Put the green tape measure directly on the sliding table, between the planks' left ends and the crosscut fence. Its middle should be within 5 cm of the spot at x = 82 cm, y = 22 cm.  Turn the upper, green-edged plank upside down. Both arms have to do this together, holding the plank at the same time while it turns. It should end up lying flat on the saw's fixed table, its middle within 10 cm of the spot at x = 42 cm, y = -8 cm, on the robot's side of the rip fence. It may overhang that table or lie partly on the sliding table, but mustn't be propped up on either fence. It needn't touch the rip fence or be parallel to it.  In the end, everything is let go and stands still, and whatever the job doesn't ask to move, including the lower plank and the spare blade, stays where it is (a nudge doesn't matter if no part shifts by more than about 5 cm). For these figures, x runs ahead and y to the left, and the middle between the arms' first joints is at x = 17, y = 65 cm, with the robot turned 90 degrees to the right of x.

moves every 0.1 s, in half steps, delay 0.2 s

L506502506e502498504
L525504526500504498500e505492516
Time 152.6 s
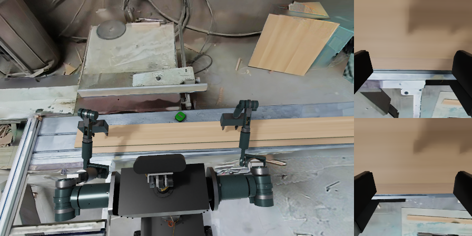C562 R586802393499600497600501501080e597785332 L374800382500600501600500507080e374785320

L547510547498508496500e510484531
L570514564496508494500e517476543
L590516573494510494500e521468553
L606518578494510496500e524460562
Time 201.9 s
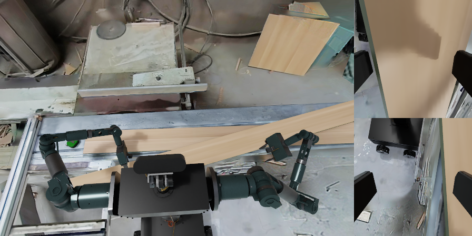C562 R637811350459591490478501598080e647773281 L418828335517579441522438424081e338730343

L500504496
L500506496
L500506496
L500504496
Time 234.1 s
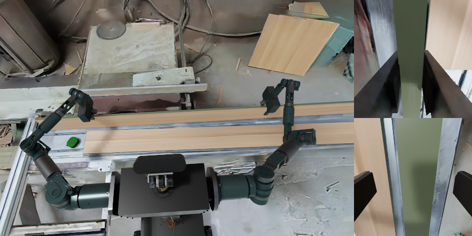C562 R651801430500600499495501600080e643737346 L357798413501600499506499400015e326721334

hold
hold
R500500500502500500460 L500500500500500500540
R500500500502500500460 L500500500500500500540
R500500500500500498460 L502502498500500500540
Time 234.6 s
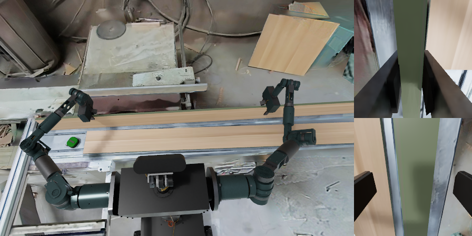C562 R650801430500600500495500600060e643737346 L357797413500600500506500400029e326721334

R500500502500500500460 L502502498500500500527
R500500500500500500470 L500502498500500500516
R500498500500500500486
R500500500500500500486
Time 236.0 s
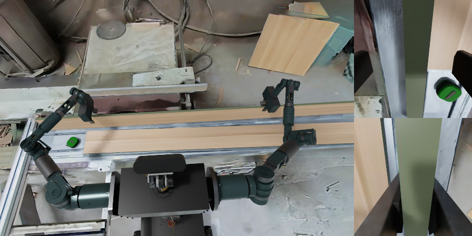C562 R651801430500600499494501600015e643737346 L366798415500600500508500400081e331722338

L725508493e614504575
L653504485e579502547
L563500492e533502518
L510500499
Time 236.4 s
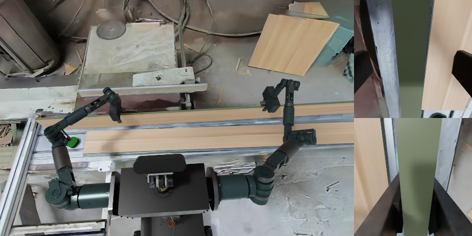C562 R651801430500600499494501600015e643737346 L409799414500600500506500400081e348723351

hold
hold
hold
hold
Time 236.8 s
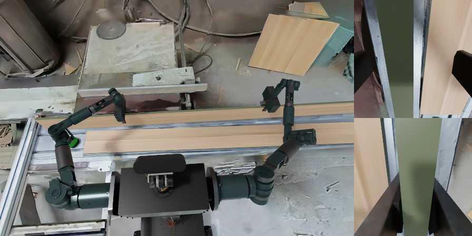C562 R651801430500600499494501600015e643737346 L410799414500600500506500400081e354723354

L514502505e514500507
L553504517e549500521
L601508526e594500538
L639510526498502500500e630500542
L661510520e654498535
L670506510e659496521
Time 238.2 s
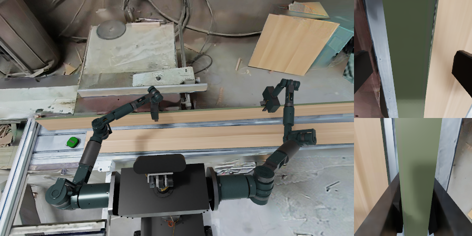C562 R651801430500600499494501600015e643737346 L464802419500600500506500400081e402722361

hold
L500500500500500500460
L500500500500500500460
L500500500500500500460
L500500500500500500460
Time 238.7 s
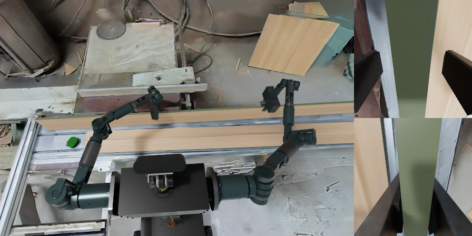C562 R651801430500600499494501600015e643737346 L464802419500600500506500400045e402722361

L500500500500500500471
L500500500500500500486
L500500500500500500486
L500500500500500500486
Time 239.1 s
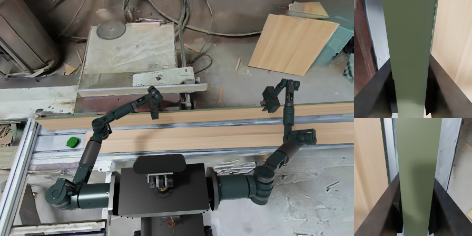C562 R651801430500600499494501600015e643737346 L464802419500600499506499400015e402722361

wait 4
R500498500 L500498500
L500496500
R500496500 L500494500
R500492500 L500494500
R500490500 L500492500
R500490500 L500488500
R500488500 L500486502
R500488500 L500486502
R500486500 L500486502
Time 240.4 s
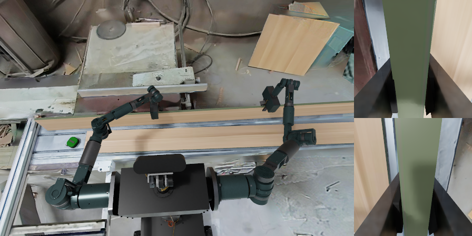C562 R650800430500600499494501600015e643736346 L463800419500600499506499400015e402721361

R500486500 L500486502
R500486502 L502486502
R500486502 L502486502
R500486500 L500486502e496482502
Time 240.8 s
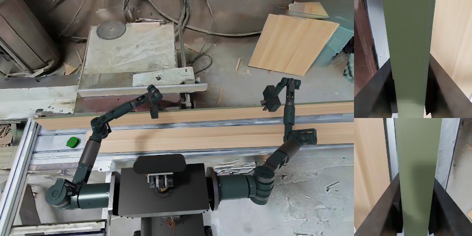C562 R650797430500600499494501600015e643735346 L463798419500600499506499400015e401720361

R500486500 L500486502e496480502
R500490502 L498490504
R500494502 L500494502
hold
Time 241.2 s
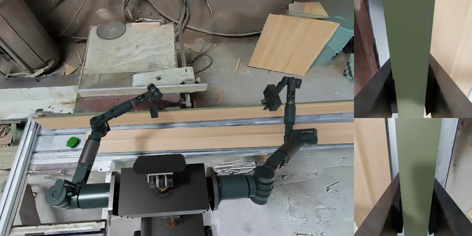C562 R651795430500600499494501600015e643735347 L463796419500600499506499400015e401717361

hold
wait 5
R500500502504500500490 L500500504504500500490
R500500504508500500490 L500500506508500500490
R500496506514500501490 L500496508514500501490
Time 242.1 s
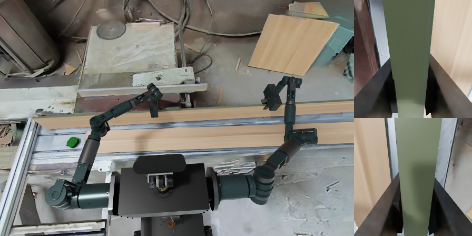C562 R651795430500600500494500600015e644735345 L463796419500600500507500400015e400717362

R499494510518500501490 L497494512516500501490
R501494514522502499490 L495492520522500501490
R499494516526502502490 L497490524526502502490
R499496518524502501490 L494494526524502501490
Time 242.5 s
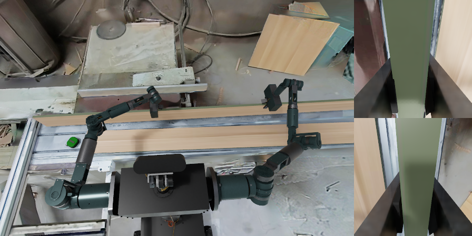C562 R650794432500599513494487599015e649737340 L463795422499599513506513401015e396716362

R499502520518502501490 L494500528520500501490
R497502520518502501490 L496502528516500501490
R495504520516502501490 L494504526516502501490
R495506522514500501490 L494504528516502501490
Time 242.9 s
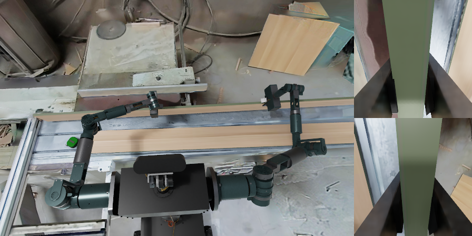C562 R650794437499596528495472596015e653739333 L462794427498596528506528404015e391715362

R495506524516500501490 L494506528514500501490
R495504518514502501490 L495504524512500501490
R493504518512500501490 L495504522512502501490
R493504524514500501490 L492506526514500501490
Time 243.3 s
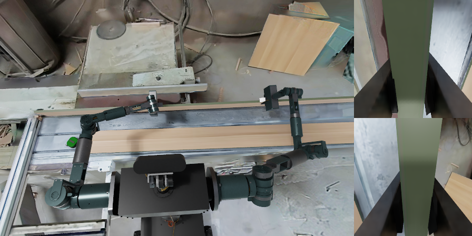C562 R648795441499593538496462593015e654740330 L461795433498592538505538408015e390716362

R493506524514500501490 L492506528514500501490
R491506521514500501490 L492506526514502501490
R491506521514502501490 L490506525514502501490
R489508521514502501490 L488506525514500501490
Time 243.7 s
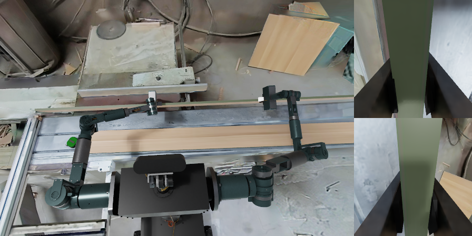C562 R647796446498588547496453588015e655742328 L460797438498588547505547412015e388717362

R487506521516500501490 L488508525514500501490
R489506517514500501490 L491506523512502501490
R487508517514500501490 L489508521514502501490
R485508519516500501490 L487510521516500501490
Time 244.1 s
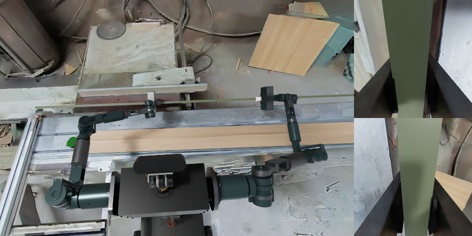C562 R645798450498583555497445583015e655745325 L458798443498583555504556417015e386719362

R483510517516500501490 L485510521516500501490
R487506511512500501490 L489506515512500501490
R483504511510500501490 L485506513510500501490
R479504513510500501490 L481506515510500501490
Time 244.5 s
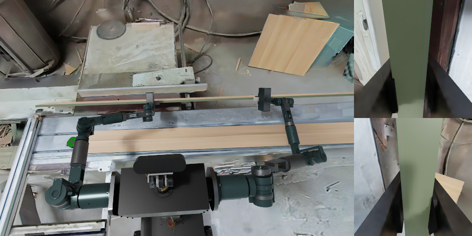C562 R642800454498577563497437577015e655747323 L455800447498577564503564423015e383721362

R475504515512500503490 L477506517510502501490
R477504513510500503490 L479506517510500501490
R474502506 L475502509
R470496502 L472500502
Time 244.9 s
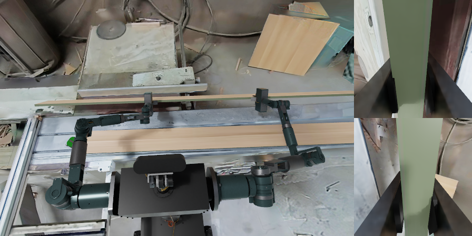C562 R639802456498573568498432573015e654749322 L451802450498572569503569428016e380723361

R468494502 L470498502
R468494502 L472498502
R468496502 L472496502
R468494502 L470496502
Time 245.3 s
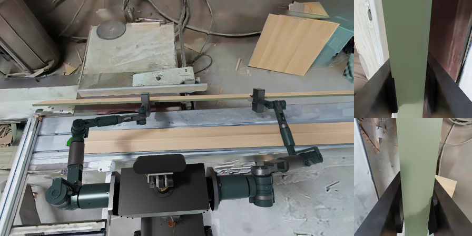C562 R633802456499573568498432573015e653751323 L446802450498572570503570428016e375724360

R466494502 L470496502
R470494502 L474498502
R472494502 L474498502
R470494502 L472498500
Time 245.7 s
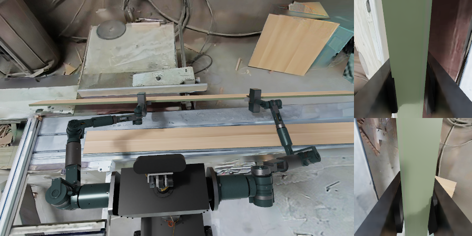C562 R627803456499573568498432573015e651753324 L440802450498572570503570428016e370723359

R466494502 L472498500
R466496502 L470496502
R468496500 L470496502
R466494500 L470496500
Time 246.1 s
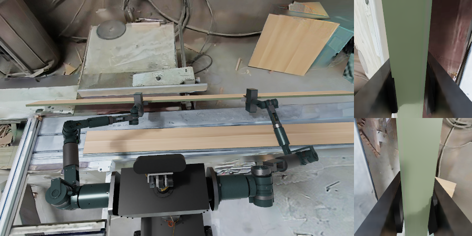C562 R621802456499573568498432573015e650754325 L434802450498572570503570428016e365723358

R468494502 L472498500
R470494502 L474498502
R470494500 L474498502
R468496500 L472496500
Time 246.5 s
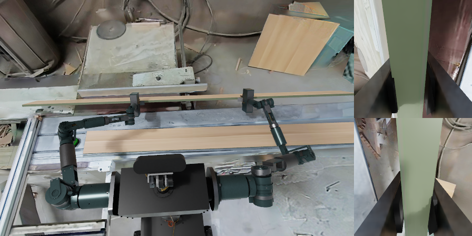C562 R616802456499573568498432573015e648756327 L428802450498572570503570428016e360723356

R466496502 L470496500
R466494502 L470496502
R468494500 L472498502
R468494500 L472498500
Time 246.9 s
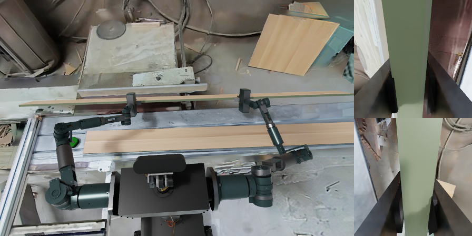C562 R610802456499573568498432573015e645758328 L422802450498572570503570428016e355723355

R466496500 L470498500
R470494502 L474496502
R470494502 L474496500
R468494500 L472496500
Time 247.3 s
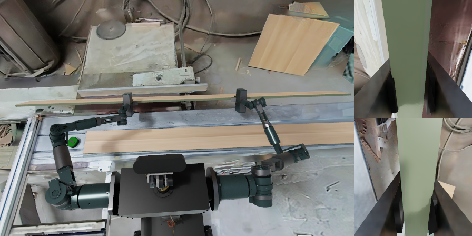C562 R604802456499573568498432573015e643759330 L417802450498572570503570428016e351723353

R466496500 L470498502
R466496500 L470498502
R466494500 L470496500
R466494500 L470498500
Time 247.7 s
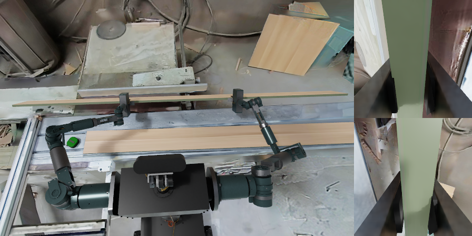C562 R598802455499573568498432573015e640761331 L411802449498572570503570428016e347723350

R468494502 L472498502
R470496502 L474496502
R470496500 L474496500
R468494500 L472498500
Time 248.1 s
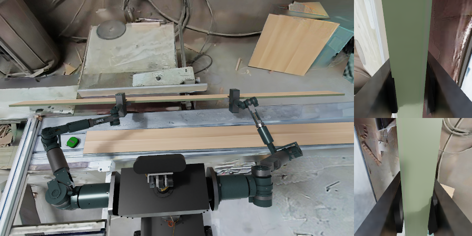C562 R593802455499573568498432573015e637763333 L405802449498572570503570428016e343722348

R466494500 L470498500
R466496500 L470496500
R466496500 L470496500
R466494500 L470498502
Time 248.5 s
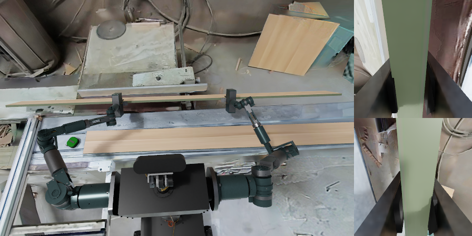C562 R587802455499573568498432573015e634764335 L399802449498572570503570428016e339722345

R466494500 L472498502
R470496500 L474496500
R472496500 L474496500
R470494500 L472498502
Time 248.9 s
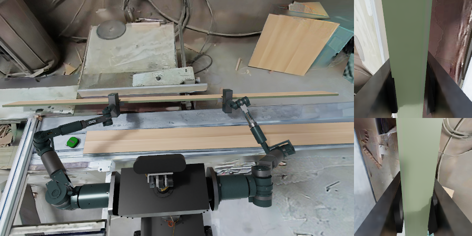C562 R581802455499573568498432573015e630766336 L394802449498572570503570428016e335722343

R466494502 L470498502
R466496502 L470496500
R468496500 L470496500
R468496500 L470498502
